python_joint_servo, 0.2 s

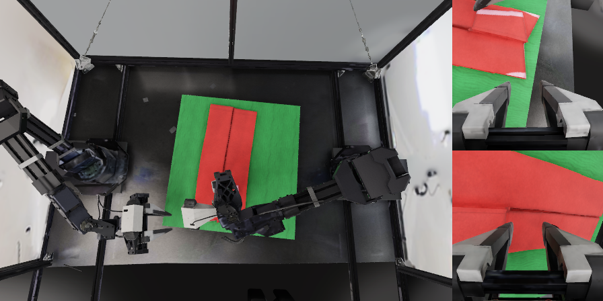R joints 21 25 -15 -34 82 16, -69 26 164, 51 19 -84, 83 14 53, 32. L joints -55 -20 46 60 48 -100, -178 170 193, 2 -78 -63, -99 -11 10, 32. Camera -148 14 962, 23 0 -97, 3 -100 1
right.servo_j([0.358, 0.440, -0.260, -0.591, 1.424, 0.287])
right.gripper.move(0.032)
left.servo_j([-0.965, -0.341, 0.802, 1.040, 0.846, -1.739])
left.gripper.move(0.032)

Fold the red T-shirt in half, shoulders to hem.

right.servo_j([0.463, 0.320, -0.043, -0.767, 1.232, 0.735])
right.gripper.move(0.033)
left.servo_j([-0.822, -0.153, 0.795, 1.280, 0.660, -2.017])
left.gripper.move(0.033)
